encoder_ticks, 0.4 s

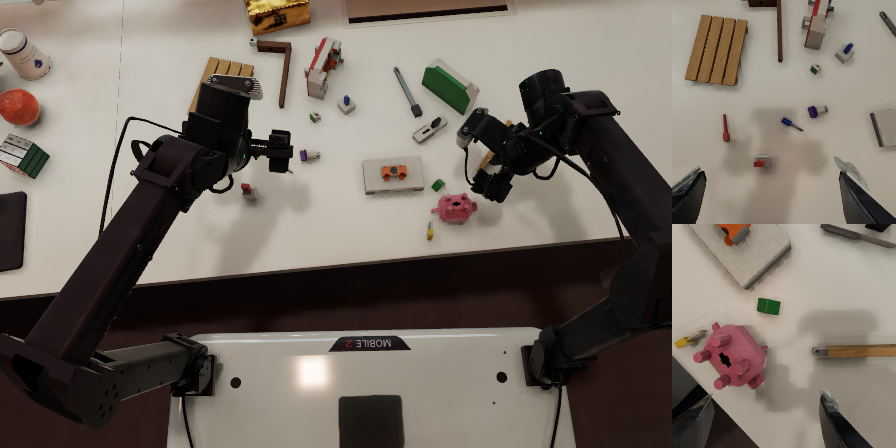R joints 7 95 74 -60 -16 -44, 324 -219 108, 9 29 -95, 79 -60 -11, 64. L joints -24 76 74 -49 -10 -11, 342 191 217, 59 -9 -81, -14 -99 0, 88. Camera -36 55 902, 33 0 -95, -3 -100 -1
2125,3131,2896,1362,1862,1544,64,1779,2915,2888,1486,1931,1918,88

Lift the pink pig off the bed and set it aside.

2054,3213,2892,1292,1733,1263,64,1779,2915,2888,1486,1931,1918,88
